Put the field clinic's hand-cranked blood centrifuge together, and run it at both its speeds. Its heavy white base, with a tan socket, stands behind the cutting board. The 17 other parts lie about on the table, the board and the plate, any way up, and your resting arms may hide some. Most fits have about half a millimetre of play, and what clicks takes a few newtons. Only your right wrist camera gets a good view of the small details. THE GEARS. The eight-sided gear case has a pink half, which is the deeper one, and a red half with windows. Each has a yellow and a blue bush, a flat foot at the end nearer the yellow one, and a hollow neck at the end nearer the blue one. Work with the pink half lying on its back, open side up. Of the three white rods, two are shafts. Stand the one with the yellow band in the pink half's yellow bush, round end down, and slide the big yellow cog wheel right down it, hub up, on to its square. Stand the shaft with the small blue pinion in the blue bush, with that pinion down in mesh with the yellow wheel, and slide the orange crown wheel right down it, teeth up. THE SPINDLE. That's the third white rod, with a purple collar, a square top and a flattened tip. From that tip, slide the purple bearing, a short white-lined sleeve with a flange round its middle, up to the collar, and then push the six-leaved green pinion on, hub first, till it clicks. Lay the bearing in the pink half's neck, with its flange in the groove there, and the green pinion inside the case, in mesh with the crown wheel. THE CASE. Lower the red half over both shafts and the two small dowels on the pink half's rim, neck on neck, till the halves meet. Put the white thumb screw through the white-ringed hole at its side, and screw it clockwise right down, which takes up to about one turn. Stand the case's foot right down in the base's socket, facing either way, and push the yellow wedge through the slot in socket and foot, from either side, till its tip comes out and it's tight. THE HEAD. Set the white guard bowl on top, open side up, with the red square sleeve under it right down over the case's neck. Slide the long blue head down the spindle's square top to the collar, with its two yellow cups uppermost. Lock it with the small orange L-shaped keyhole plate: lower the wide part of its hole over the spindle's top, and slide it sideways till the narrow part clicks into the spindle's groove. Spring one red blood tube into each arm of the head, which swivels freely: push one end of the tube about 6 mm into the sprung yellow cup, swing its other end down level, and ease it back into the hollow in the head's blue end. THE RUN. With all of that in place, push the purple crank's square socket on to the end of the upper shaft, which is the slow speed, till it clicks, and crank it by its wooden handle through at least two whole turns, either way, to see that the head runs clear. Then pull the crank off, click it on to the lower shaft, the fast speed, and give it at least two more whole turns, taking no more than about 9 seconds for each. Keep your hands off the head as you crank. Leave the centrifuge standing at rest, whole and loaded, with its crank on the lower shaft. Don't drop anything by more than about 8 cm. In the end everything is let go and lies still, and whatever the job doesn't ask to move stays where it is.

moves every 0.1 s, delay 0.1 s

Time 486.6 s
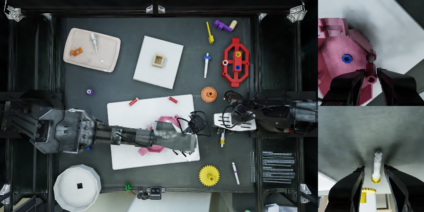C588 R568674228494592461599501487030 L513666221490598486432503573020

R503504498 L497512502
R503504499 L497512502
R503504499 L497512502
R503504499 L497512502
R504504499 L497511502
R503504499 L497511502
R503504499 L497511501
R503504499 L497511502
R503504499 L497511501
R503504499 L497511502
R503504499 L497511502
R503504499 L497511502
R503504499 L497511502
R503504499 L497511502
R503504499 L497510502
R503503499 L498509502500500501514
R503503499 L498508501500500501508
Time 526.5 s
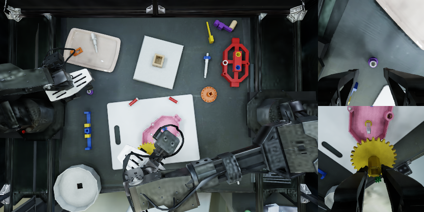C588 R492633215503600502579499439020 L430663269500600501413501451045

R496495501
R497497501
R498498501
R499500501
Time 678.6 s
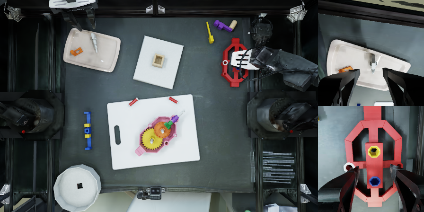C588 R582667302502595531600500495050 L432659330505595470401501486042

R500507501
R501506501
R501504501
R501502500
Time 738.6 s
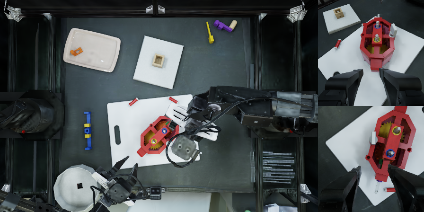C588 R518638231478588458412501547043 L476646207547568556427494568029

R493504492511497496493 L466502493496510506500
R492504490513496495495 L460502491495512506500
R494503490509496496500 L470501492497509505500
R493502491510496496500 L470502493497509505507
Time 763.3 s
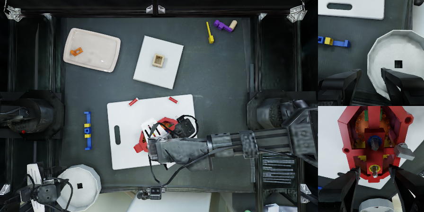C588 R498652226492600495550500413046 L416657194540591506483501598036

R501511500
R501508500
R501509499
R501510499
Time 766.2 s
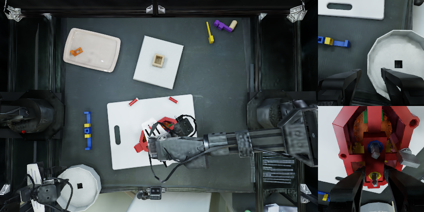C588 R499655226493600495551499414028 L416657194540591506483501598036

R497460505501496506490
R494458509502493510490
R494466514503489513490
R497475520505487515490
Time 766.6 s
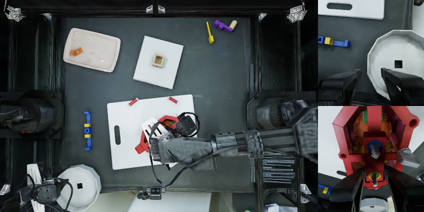C588 R499647228489599497559503419028 L416657194540591506483501598036

R498480522506485516490
R499483523507484516490
R498483523508484516490
R498484523508485516490
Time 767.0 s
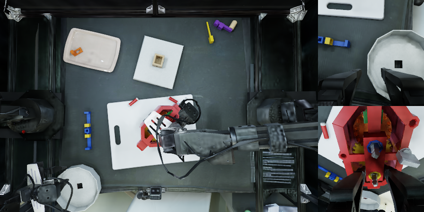C588 R500645234476597500571517432028 L416657194540591506483501598036

R498484522509485516490
R498484523510485515490
R498484523511484515490
R498484522512484515490
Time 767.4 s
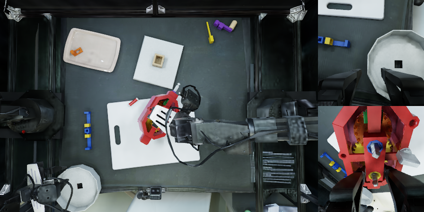C588 R501643242462592504579535450028 L416657194540591506483501598036

R498484523512485514490
R497484523512485514490
R497484523513485514490
R497484523514486514490
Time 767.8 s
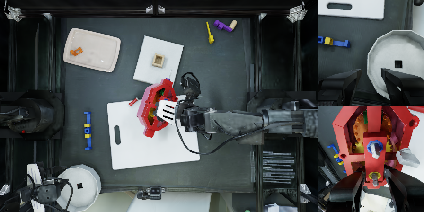C588 R502642250449586508581551472028 L416657194540591506483501598036

R497484522515486514490
R497484522515486513490
R497484523516486513490
R497484524516486513490
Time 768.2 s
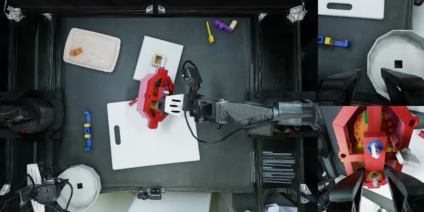C588 R502640258436576512576564499028 L416657194540591506483501598036

R497483523517487513490
R497483523517488512490
R497483522518488512490
R497484522519488511490
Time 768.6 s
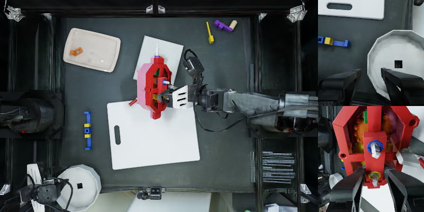C588 R503639265428567515569569522028 L416657194540591506483501598036

R496482522519488511490
R497483522520489511490
R497483522520490511490
R497483522520491511490
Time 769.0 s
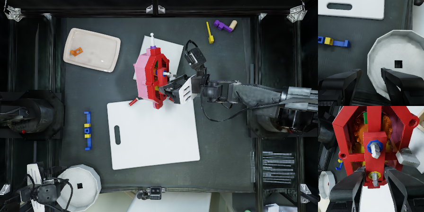C588 R504638273419555518556565551028 L416657194540591506483501598036

R497483522519493510490
R498485523520493509490
R498486523520493509490
R498489523520493508490
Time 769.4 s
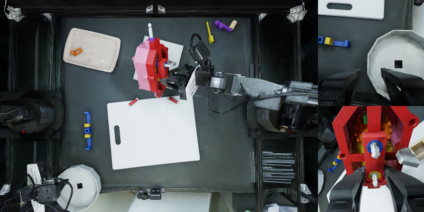C588 R504635280413545522546556568028 L416657194540591506483501598036

R499489523521494508490
R499490523521494507490
R499490522521494507490
R499489523521495507490
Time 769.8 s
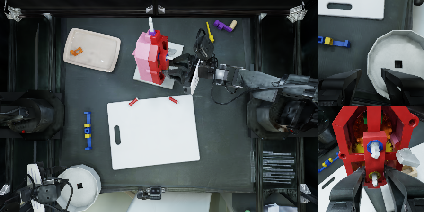C588 R505633287409533524537539585028 L416657194540591506483501598036

R499490523521495507490
R499490524521496507490
R499491522520496507490
R499492519517497507490
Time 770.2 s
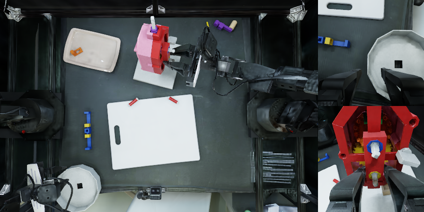C588 R506632295406522526529516594028 L416657194540591506483501598036

R499493514512498506490
R498496509507499505490
R497499507505499504490
R497501506504499504490
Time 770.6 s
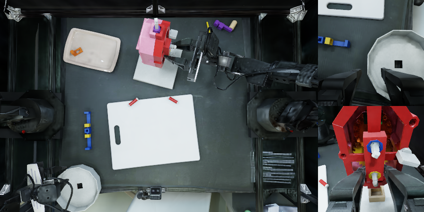C588 R507632299404514526526503596028 L416657194540591506483501598036

R498498505503500503490
R498498504501500503490
R498499503500500503490
R497501503500500503490
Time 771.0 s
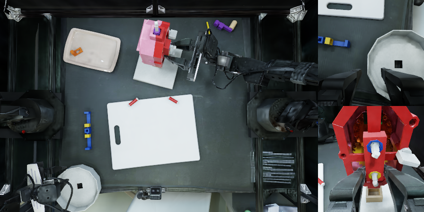C588 R506634300404513525525501597028 L416657194540591506483501598036

R498499503500501503490
R498496503500501503490
R498494502500501503490
R497494502500500503490
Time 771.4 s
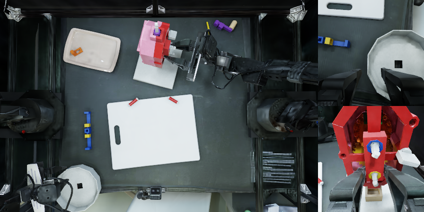C588 R506635300404513525526500597028 L416657194540591506483501598036

R497494501500500503490
R497494501500500503490
R497493502500500503490
R498494502500500503490
R498494502500500503490
R498494502499501503490
R498494502499501503490
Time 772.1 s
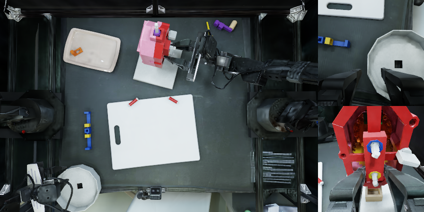C588 R506635300404513525525500597028 L416657194540591506483501598036

R498494502
R497494502
R497494502
R498495501
R498496501
R498497501500500503490
R498499501500500503490
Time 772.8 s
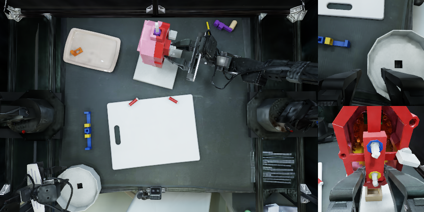C588 R507636300404513526526501597028 L416657194540591506483501598036

R498500501500501504490
R499501501500501504490
R498500501499501504490
R498501500499500503490
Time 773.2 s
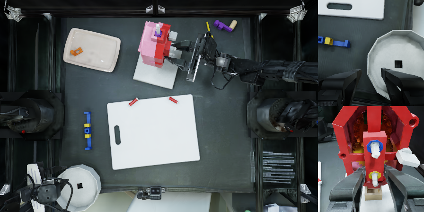C588 R507638300404512526526501596028 L416657194540591506483501598036

R497500500
R497500500
R498501501
R498501500
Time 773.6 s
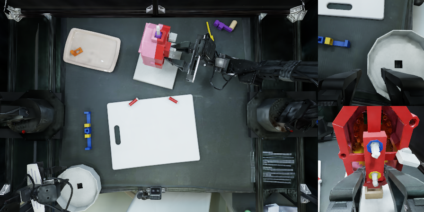C588 R507640300404512526526501597028 L416657194540591506483501598036

R498500501
R498499501
R498497501
R498495501500501503490
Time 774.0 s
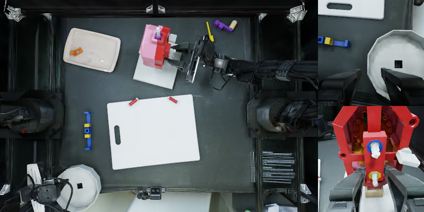C588 R507641300404512526526501597028 L416657194540591506483501598036

R498495501
R497495500
R497495501
R497495500
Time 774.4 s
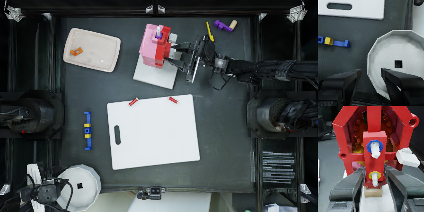C588 R507642300404512527527501596028 L416657194540591506483501598036

R497495500
R497494499
R497494499
R497494499
R497494500
R497494500
R497495500
R497495500
R497495500
R497496500
R497496500
R497498499
R497498499
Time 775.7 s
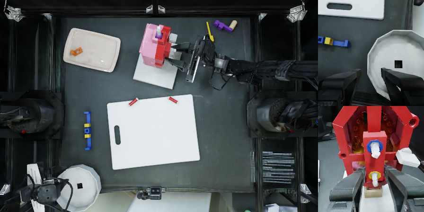C588 R507641301404511527527501596028 L416657194540591506483501598036

R497499500
R497500500
R497501499
R497502500
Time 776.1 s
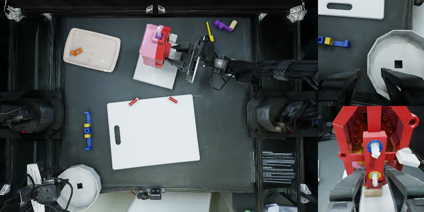C588 R507642301404511527527501596028 L416657194540591506483501598036

R497503499
R497505499
R497506499
R497508499
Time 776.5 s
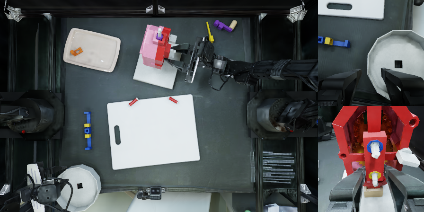C588 R507643300404509527527501596028 L416657194540591506483501598036

R497509500
R498509501
R498505500
R497503501
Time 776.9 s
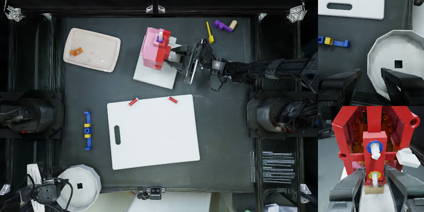C588 R507647300404510527527501596028 L416657194540591506483501598036

R497505500
R497504500
R497505500
R497506500
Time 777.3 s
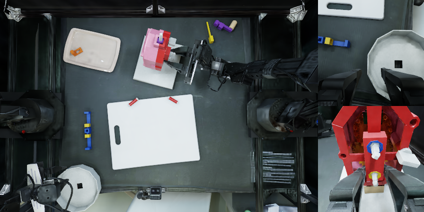C588 R507648300404509527527501596028 L416657194540591506483501598036

R497504500
R498503500
R497502500
R497501501
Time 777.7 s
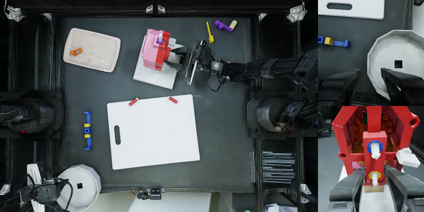C588 R507649300404509527527501596028 L416657194540591506483501598036

R497501500
R498501500
R498501500
R498501500
R498501500
R498501500
R498501500
R498501500
R498501500
R498500500
R498500500
R498500500
R498500501
R498500501
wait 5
R499501500500500500514
R500501499500500500514
R508499496500500500512
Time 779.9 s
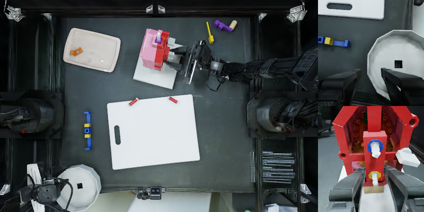C588 R506649301404509527527502596039 L416657194540591506483501598036

R517496494
R528493491
R536488491502500499500
R536490495505500496500
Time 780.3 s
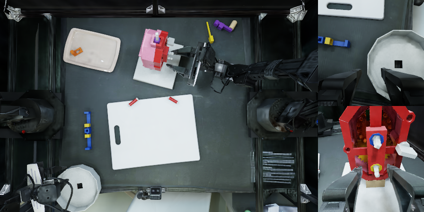C588 R513648298404509526527502596040 L416657194540591506483501598036

R531494497508500493500
R525499501512500489500
R520502503515500486500
R518504505516499485500
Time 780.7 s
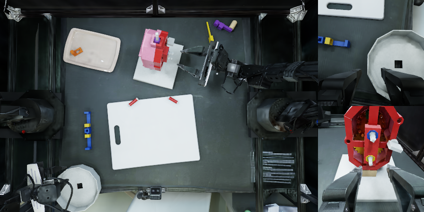C588 R520646298405515528526489596040 L416657194540591506483501598036

R518506505516499484500
R518506506516499484500
R517506506516498484500
R517506506516498484500
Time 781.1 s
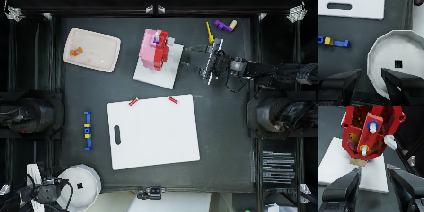C588 R525648301409527530519461590040 L416657194540591506483501598036

R517506507516498483500
R517506506515497483496
R517507507514497483500
R517506508515497484500
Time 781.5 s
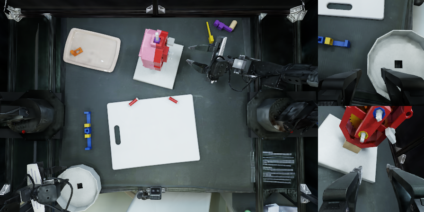C588 R528650303413537533507443582038 L416657194540591506483501598036

R516504508515496484500
R515503508514496484500
R515504508514496483500
R514503509514495483500
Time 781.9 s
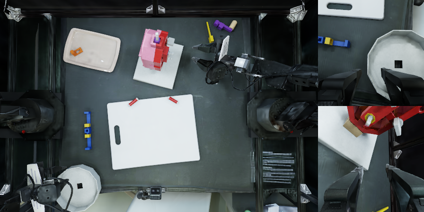C588 R534652305420548536487428568037 L416657194540591506483501598036

R514503509514495483500
R514502509514494483495
R513503509513494483495
R513502509512494483500
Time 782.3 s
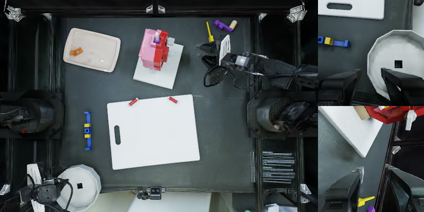C588 R537654307428557539469423555034 L416657194540591506483501598036

R512502509512493483500
R512503508512493482500
R512502508511492482500
R512502507510492482500
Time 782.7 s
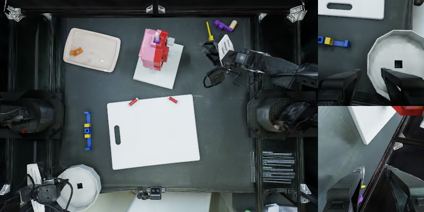C588 R542655311439566543446425538033 L416657194540591506483501598036

R511502507510491481500
R511502507510491481500
R511502507510491481500
R512502507509490480500
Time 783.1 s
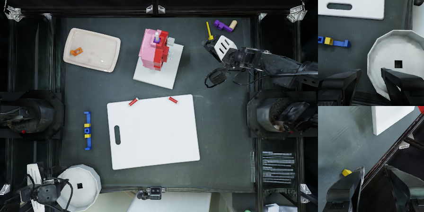C588 R546657313449573545429434526033 L416657194540591506483501598036

R512502507508490480500
R512503507506491481500
R512504507504492481500
R512505506504491480500
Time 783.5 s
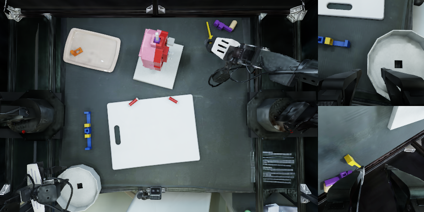C588 R550657316461579548413452509033 L416657194540591506483501598036

R512506505504490479500
R512505506503490479500
R512505507503490479500
R512505507502490480500
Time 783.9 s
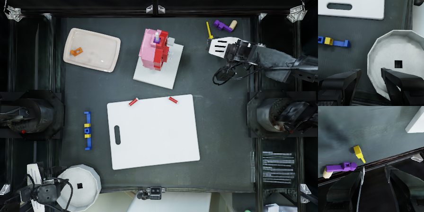C588 R554658318475584548404474497033 L416657194540591506483501598036

R512506506502490479500
R509507506502492484500
R506508505501495489500
R504508505501496493500
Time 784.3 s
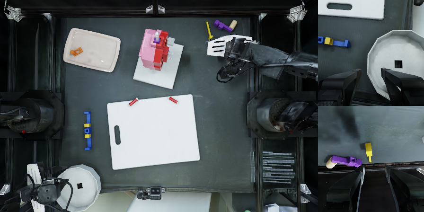C588 R557661320488587548401494487033 L416657194540591506483501598036

R503506504501497495500
R502506503500498496500
R502507504500499497500
R502507504
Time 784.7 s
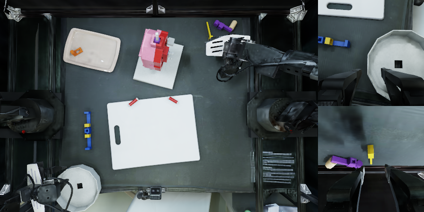C588 R558663321491587548401498485033 L416657194540591506483501598036

R502505503
R502503503
R503501502
R503501502
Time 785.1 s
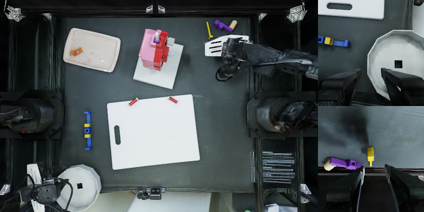C588 R557664322491587548401499484033 L416657194540591506483501598036

R503501502
R503501502
R503501501
R503501502
R503501502
R503501502
R503500502
R503501502
R503500501
R503503503
R502506504
R503512507
R502516509
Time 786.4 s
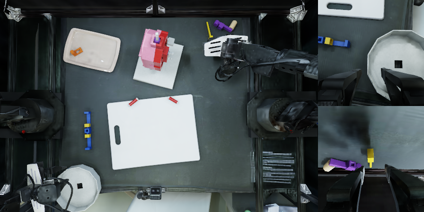C588 R557665322491587548401499484033 L416657194540591506483501598036

R503513508
R503511508
R502510507
R503510507
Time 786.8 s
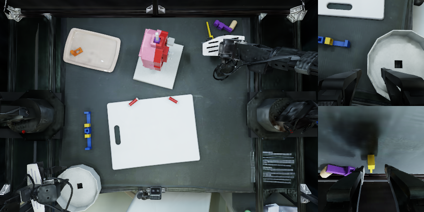C588 R557670324491587548401499484033 L416657194540591506483501598036

R503506505
R503506504501499499500
R503506505
R503507505
